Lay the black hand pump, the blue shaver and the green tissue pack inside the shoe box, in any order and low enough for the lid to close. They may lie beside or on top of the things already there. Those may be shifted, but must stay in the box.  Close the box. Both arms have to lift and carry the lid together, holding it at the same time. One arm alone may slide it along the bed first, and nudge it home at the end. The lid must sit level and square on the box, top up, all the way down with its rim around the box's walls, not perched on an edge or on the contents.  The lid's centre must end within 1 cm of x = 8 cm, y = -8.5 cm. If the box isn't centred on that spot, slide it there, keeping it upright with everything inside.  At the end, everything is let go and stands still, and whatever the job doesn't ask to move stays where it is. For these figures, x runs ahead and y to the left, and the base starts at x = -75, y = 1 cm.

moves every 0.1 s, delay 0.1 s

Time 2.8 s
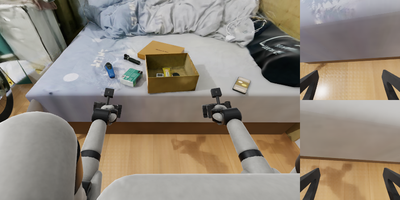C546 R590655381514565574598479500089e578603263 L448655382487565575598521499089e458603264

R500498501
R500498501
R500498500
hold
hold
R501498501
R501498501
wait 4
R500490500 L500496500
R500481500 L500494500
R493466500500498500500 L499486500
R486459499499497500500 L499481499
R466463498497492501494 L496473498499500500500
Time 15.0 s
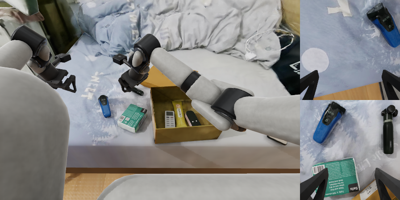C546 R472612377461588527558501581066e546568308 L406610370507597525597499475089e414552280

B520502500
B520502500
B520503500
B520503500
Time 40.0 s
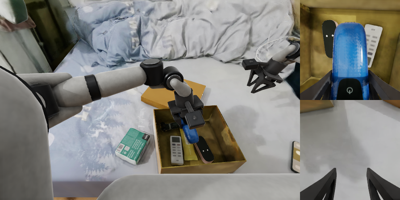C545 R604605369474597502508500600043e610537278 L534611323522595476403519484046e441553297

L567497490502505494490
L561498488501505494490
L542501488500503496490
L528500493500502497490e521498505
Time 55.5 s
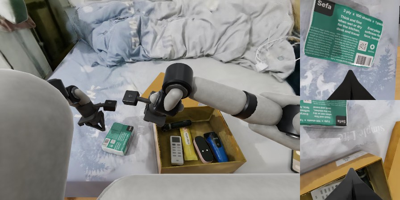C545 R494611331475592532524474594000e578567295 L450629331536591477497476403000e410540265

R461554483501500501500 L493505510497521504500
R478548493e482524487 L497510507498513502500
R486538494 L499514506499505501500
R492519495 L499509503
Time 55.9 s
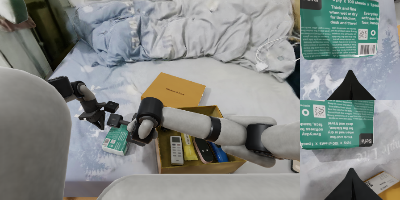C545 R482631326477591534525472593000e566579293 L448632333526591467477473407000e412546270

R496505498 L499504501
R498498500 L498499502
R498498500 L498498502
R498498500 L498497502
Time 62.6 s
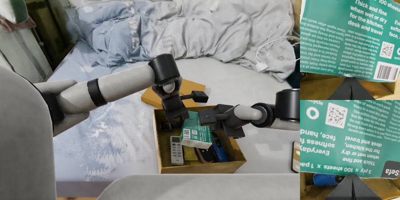C545 R551612321469592522493475596000e612515256 L525611322533592478512473404000e440558295

R491494498501498503500 L514495488499503497500e505498503
R488495498501498503500 L511495492499504497500e503495503
R487496498501497503500 L510495493500504497500
R486495499501497503500 L509496493500503497500
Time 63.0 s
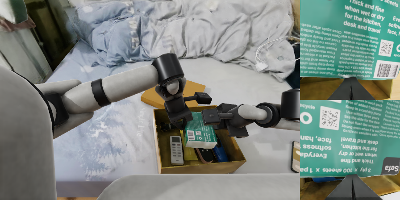C545 R552611322469592523493473596000e612514255 L526611321533592478513472405000e442558296

R486495499501497503500 L509496493500503498500
R486495498500498503500 L509496493500503498500
R486495498500498503500 L509496494500503498500
R486510498500497503500 L509511493500503498500
R486526498500497503500 L509526493500503498500
R485540498500498503500 L509541491499503497500
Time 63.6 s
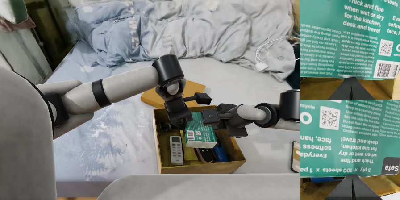C545 R553614322469592524493472596000e612516257 L526614321533592478512473405000e442560296

R485546495500498504500 L509547491499503497500
R485540496500497503500 L509540493500503498500e504512495
R485533496500497503500 L509532493500502498500e505508497
R485520497500498503500 L510518495500502497500
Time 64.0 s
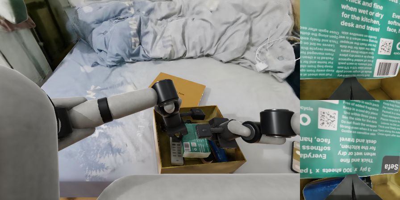C545 R552631322469592524492473596000e612525265 L526632320532592477512472405000e442566293

R486511497500499503500 L510509495500502497500
R489502499500498503500 L509502493500503497500
R492499500501498503500 L508498494500503497500
R496497500501498503500 L503497493500502497500
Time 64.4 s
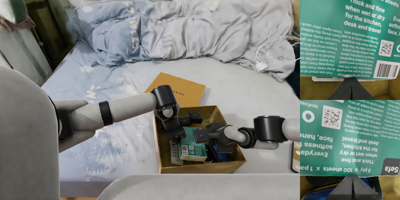C545 R552636321469592523492473596000e612529267 L526636321532592477512472405000e443567292

R500497500500499503500 L498497493500502498500
R504498500 L496497493
R508499501 L495498494
R508499501 L496499494
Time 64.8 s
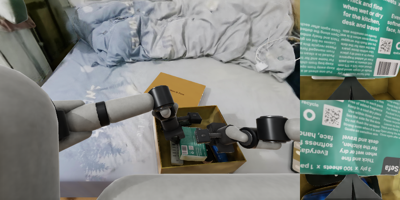C545 R551636321465591522491473596000e612529267 L525636320534591478510473404000e441566292

R506499501 L496500494
R506499502 L499499495
R505500502 L500499495
R505500502 L500499495
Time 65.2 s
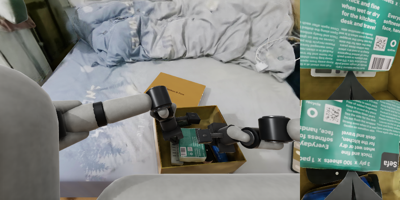C545 R552635321464591522491473596000e612528266 L524636320534591478510473404000e440566291

R504500502 L500500495
R504500501 L500500495
R504500502 L500500495
R504499502 L500500495
R504499502 L500500495
R504500501 L499500496
R504500501 L499499498
R504500501
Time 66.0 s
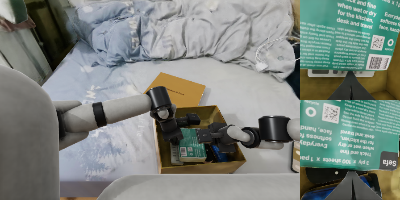C545 R552635321464591522491473596000e612528266 L524636319534591477509472404000e439566291

R504499501
R504499501
R503500501
R502499501
R502500501
R502500501
R502499501
R502499501
R502499501
R502500501
R502500501
R502499501
R502499501
R502499501
R502487501 L500482501
R502474502 L499463502
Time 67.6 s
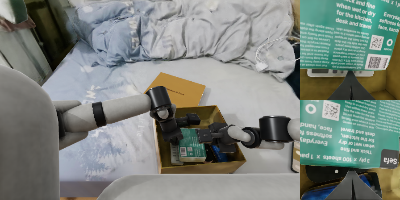C545 R553635321465591522491473596000e612527265 L524635318534591476509472404000e439565291

R502459508500502500500 L494450516502496497500
R503452513499503501500 L488448533505492495500
R509459530497506501500 L476462548506488494500
R513470544496509502500 L473473556506487492500
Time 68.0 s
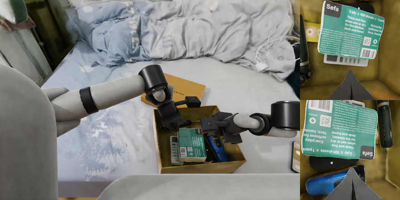C545 R553621324464591521494475597000e613520261 L521617326540590482513475404000e435559291

R513480551494511503500 L471480563508485491500
R509483549492511504500 L470486562507484491500
R508483551492511504500 L471498561507484491500
R507484551493510505500 L470508563509484491500e498512495
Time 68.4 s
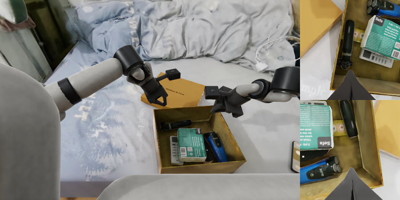C545 R559610347463591518511485598000e610521269 L509608353555584504531484406000e430559288

R507492551493510505500 L470521562510485492500
R507500551492511506500 L471527560509485493500
R504520544492510506500e486535534 L473529562510484494500
R502534538494508505500e484541532 L477527561511485493500
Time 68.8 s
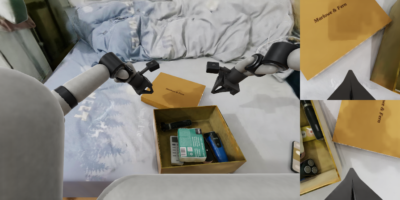C545 R563607367460590517525492597000e606527279 L498616375559577524546491412000e431564288

R499553521495505504500 L477526561511485493500
R498560510495503503500 L475527561510485493500
R495549504497501502500 L484527543507490495500
R495533503 L494526526504494497500
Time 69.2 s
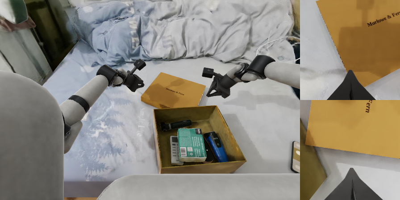C545 R565626376458590515533499595000e601541288 L487626398559567546562499422000e441572291

R495513503 L501514511502497498500
R497502504 L501504505
R499499502 L500498503
R500499502 L499498503
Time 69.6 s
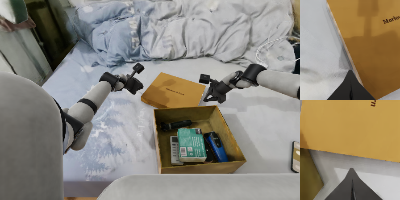C545 R564632376457589514532500595000e598546290 L487633402558565549565498424000e446574293

L499497503
L498498503
L498498503
L499498503
L499498503
L498498503
L498498503
L498498503
L498498503
L498498503
L498499502
hold
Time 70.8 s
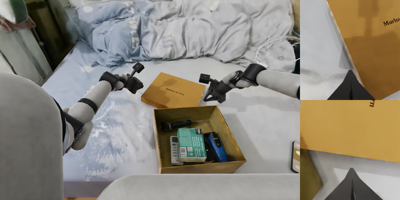C545 R564632376457589514532500595000e598546290 L487632402558564549565499424000e447574294

hold
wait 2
R500503500 L500503500
R500507500 L500507500
R499516499 L500516499
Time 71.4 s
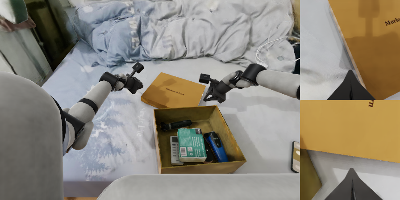C545 R564632377457589515532500595000e598547290 L487633403558564550566499424000e447574294

R498524498 L501523499
R494523498 L506521497
R489517501 L512516494
R484507505 L518507493
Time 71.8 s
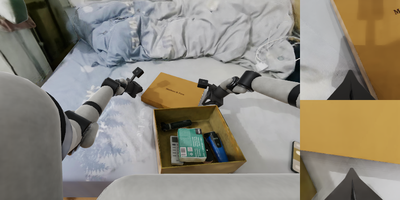C545 R563641377458589514533500595000e595551292 L488640403558564550566500425000e451575295

R480502507 L518503492
R487500506500502501500 L514503488
R492498505500503502500 L510503484
R496497506500504503500 L508505475
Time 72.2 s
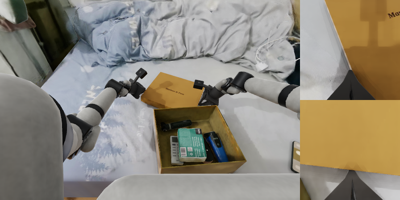C545 R562642379459590516535500594000e592553294 L490640401556564552567502426000e449578292

R495497508501506504500 L507505469
R494497509501507504500 L506506464498502499500
R493498508501507505500 L505507463498502499500
R492497510501507505500 L508506463497502499500
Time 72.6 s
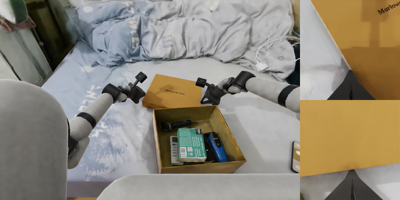C545 R564642383459589522545499589000e592554294 L490639391556564553567503426000e441581284

R492498510501507505500 L510506463497502499500
R490498507501508504500 L509505465498502499500
R488498504501509505500 L508506466497502498500
R485498498501509505500 L505506473497502498500
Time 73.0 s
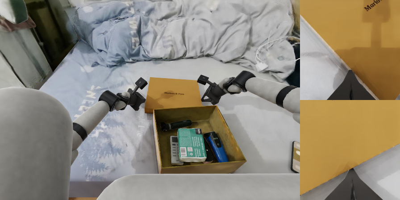C545 R565641386459587529557498582000e592556294 L490640381556564553567503426000e435583277

R486499492501509505500 L505505478497502499500
R489499492501505504500 L505504484498502499500
R493500494500501503500 L507504487498502498500
R502501496 L499504490497502498500
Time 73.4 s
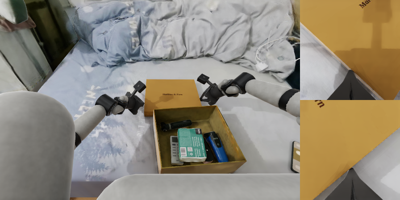C545 R563641386459584536564499577000e594556292 L489640378556564552567503426000e432583273

R511500497 L490503491498502498500
R513500497 L488502492
R514502497 L490502494
R509501498 L498501495
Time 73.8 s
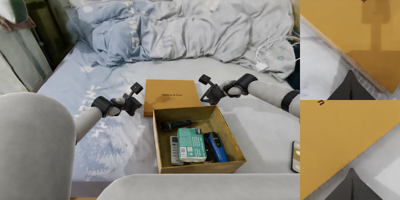C545 R565641385457583535563500578000e595556291 L485641376556564552566502425000e430582272

R502501497 L501500495
R500501497 L502501495
R500501497 L502501495
R501501497 L503500496
R500501497 L503500496
R500501497 L503500496
R501501497 L503500496
R501501497 L503500496
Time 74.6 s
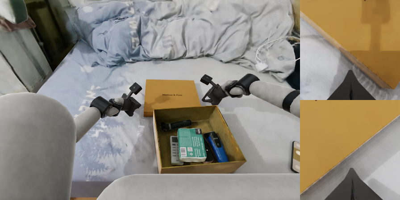C545 R566641385458583535563500577000e595556291 L485641376557564552566502425000e429582272

R500500497 L501500497
R500500497 L501500497
R501501497 L500500498
R501501497
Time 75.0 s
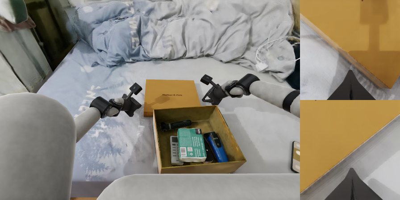C545 R566641385458583535563499577000e595556291 L485641375558564551566500425000e429582272

R501501497
R500501497
R500501497
R500501497
R501501497
R500501497
R500501498
R501501498
R500500498
R500500498
R500500498
R500500498
R500501498500497499514 L500500502499503503514
R500501498500494497507 L501500504499507505507
R499500499502487494517 L499500511500514512517
R498501499503481492511 L502500516501520516511
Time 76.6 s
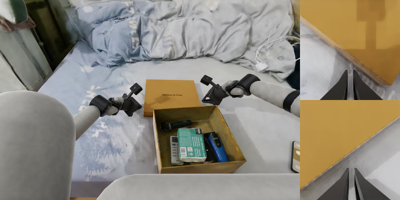C545 R567641385458584533558497581008e595556291 L485642375558568545560501420008e430580274

R495500500504477492523 L504496519503523517523
R495500501505477492516 L505493521504524517516
R496500500506477492524 L504496519504524517524
R496501499506477492517 L505498518505523517516
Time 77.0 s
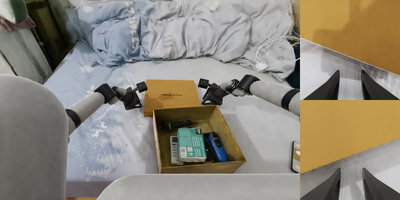C545 R567642384459588525526485595037e593555293 L484643381551582527526515405036e435572286

R496501500505481494523 L506498516505521515523
R496500501504484495515 L507498514505519513516
R496499500503489497509 L506498510504513509510
R497497502503493498500 L505498506502509506500
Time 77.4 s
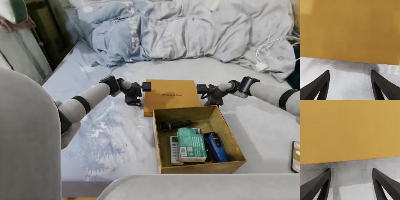C545 R566644383460589521502478598059e591556294 L485643387542588521500523403058e442567294

R495497502502497499500 L506500502501505503500
R493498503 L508500500
R487497503 L514499500
R481496504 L519500500
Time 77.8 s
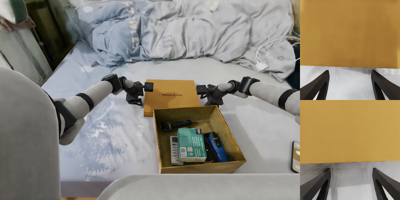C545 R565644383461590521500477597059e591556294 L487643387541589519496523403059e444567295

R478496503 L521499501
R479496504 L520498501
R479496503 L521498500
R477496502501498503500 L522497500502502499500
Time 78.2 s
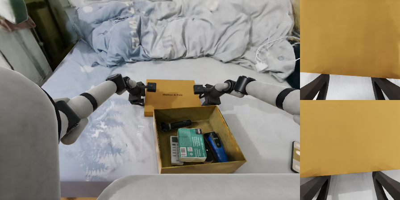C545 R564644384464591522501477597059e591555294 L489644387538590519497522403059e445567296

R477496502501497503500 L520496500502503498500
R477496502501497503500 L520496499501503498500
R478496502501497503500 L520496499501504498500
R477496502501497503500 L520496499501504498500
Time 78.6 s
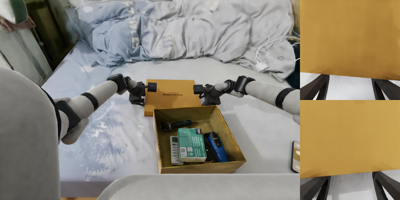C545 R564644384464591522502477597059e591555294 L489644387538590520498522403059e445567296

R478496502501497503500 L520496499502504498500
R478496502501497503500 L520496499502504498500
R478496502501497503500 L520496499502504498500
R477496502501497503500 L520496499501504498500
R477492502501497503500 L520492498501504498500
R477487502501497503500 L520487499502504498500
R477474502501497504500 L520474499502504498500
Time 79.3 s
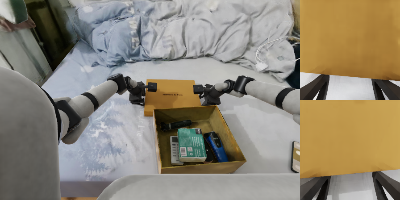C545 R564644384465591522502478597059e591554294 L489644387537591520498522403059e445566296

R478462504501497504500 L520463499501503497500
R478447506502496504500 L520449502501504497500
R478440507502496503500 L520442502502504497500
R478438505502496503500 L520440500502504498500
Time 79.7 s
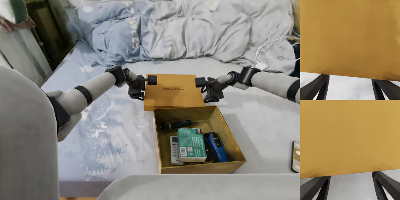C545 R564631384464591522502478597059e595548292 L489631388537591520498523403059e440562295

R478440502501496503500 L520441498501504498500
R480448491501496504500 L522449486501504498500
R482455481502496504500 L524456475501503498500
R485470465502495505500 L527469458501503499500
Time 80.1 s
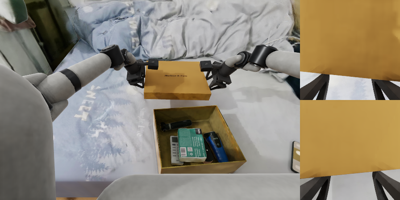C545 R565609381464591522502477597059e602534286 L490609385537591522499524403059e433552293

R486479457502494505500 L528477448502502499500
R488487451502494506500 L529486441503502499500
R487489450503493506500e519482463 L529490440503502499500
R486492448503493506500e516483463 L529493438502502499500
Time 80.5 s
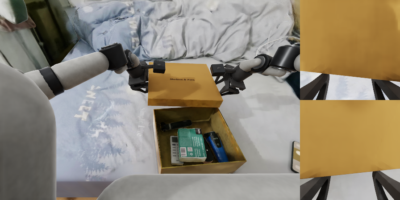C545 R569606366463590523500475597059e609526274 L494604367533591524500526403059e424547286

R486496446502493506500 L528495438501502499500
R486497446502493507500 L529495437502502498500e492501488
R486495447502493507500 L529494438502502498500
R485495447503493507500 L528494438502502498500
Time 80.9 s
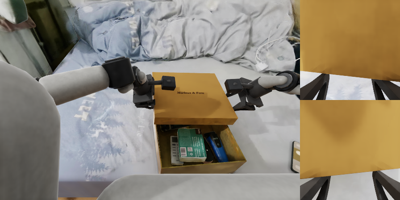C545 R574606345461589524497473596059e614518259 L499603345530592527503527404059e419544280

R484494447503493507500 L528493438502502498500
R484495449502493507500 L527493441503502498500
R482495453503493507500 L526491446504502498500
R480495467503494507500 L524489462504503498500
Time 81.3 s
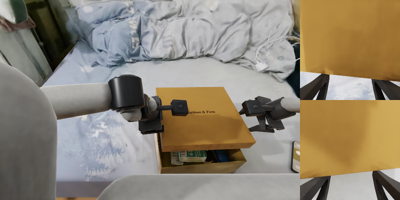C545 R579608325459588524494471596059e614510245 L504605321526592528506527404059e419540279

R480497475502495506500 L524491473503503497500
R477495490502495506500 L521491487503503496500
R474495494501495507500 L518492493502504495500e505495505
R473494499501495507500 L517491497502504495500e504495503
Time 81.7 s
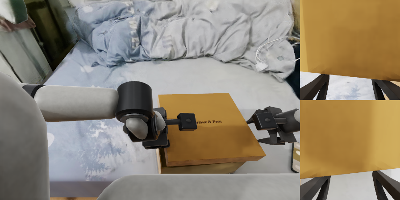C545 R581608317458587525493469595059e612507240 L506605312524592530505529405059e421536281

R473494499501495506500 L517492498502504495500
R473494499501495506500 L517493498502503495500
R473494499501495506500 L517493498501503495500
R473495499500495506500 L517493498501503495500
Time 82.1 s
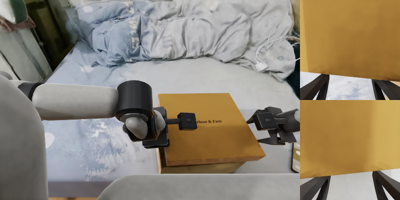C545 R581608317458587525492469595059e612507240 L506605312524592530505530405059e422535281

R473494499500495506500 L516493497501504495500
R470498498502495507500 L514494495503503497500
R467502497503494509500 L512495493504503498500
R467507496503494509500 L511500492504503498500e506498505
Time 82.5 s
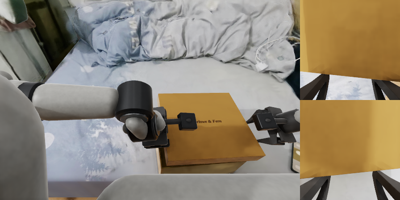C545 R581609317457586526492468594059e612507240 L506605312523592532505531405059e422535281

R469511496502494508500 L513504492503503497500e506498505
R471510499502495507500 L515506497502503496500
R472509500501495506500 L517506499502503495500
R470504502500496506500 L514502501501503495500
